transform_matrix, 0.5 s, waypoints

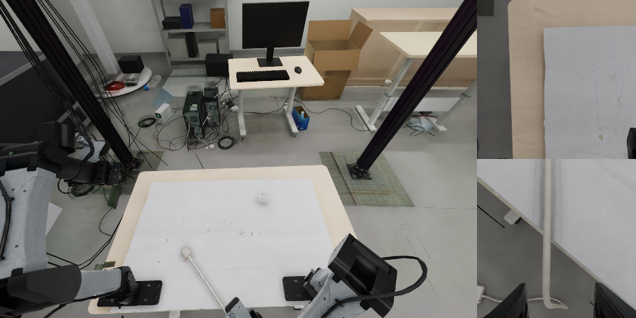R -85 -54 75, 46 40 -79, 66 -75 0, 45. L 275 350 298, 46 -3 -89, -2 -100 3, 98. Camera -104 -65 803, 66 0 -75, -2 -100 -1
right matrix: 0.596 0.661 0.455 -0.085 0.526 -0.750 0.401 -0.054 0.607 0.001 -0.795 0.075; gripper: 0.045
left matrix: 0.890 -0.015 0.455 0.275 -0.002 -1.000 -0.030 0.350 0.455 0.025 -0.890 0.298; gripper: 0.098

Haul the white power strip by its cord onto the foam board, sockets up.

right matrix: 0.569 0.662 0.488 -0.101 0.514 -0.750 0.417 -0.060 0.642 0.014 -0.767 0.064
